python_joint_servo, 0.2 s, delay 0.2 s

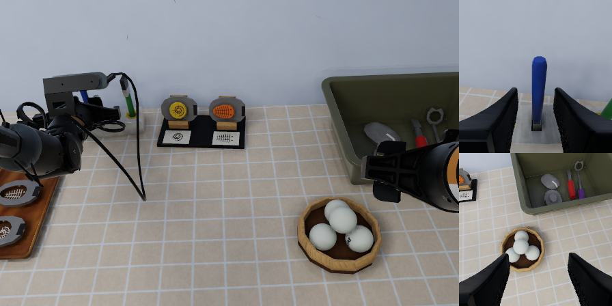R joints 48 72 -52 -40 58 76, 270 -167 219, 64 -11 -76, -17 -99 -1, 65. L joints 0 131 -74 -13 -37 6, 593 309 77, 95 13 -29, 13 -99 0, 35. Camera 10 27 525, 70 1 -71, -1 -100 -2
right.servo_j([0.840, 1.262, -0.907, -0.702, 1.007, 1.332])
right.gripper.move(0.065)
left.servo_j([-0.002, 2.295, -1.283, -0.219, -0.645, 0.106])
left.gripper.move(0.035)

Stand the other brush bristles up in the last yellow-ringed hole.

right.gripper.move(0.066)
left.servo_j([-0.007, 2.297, -1.287, -0.228, -0.632, 0.114])
left.gripper.move(0.000)
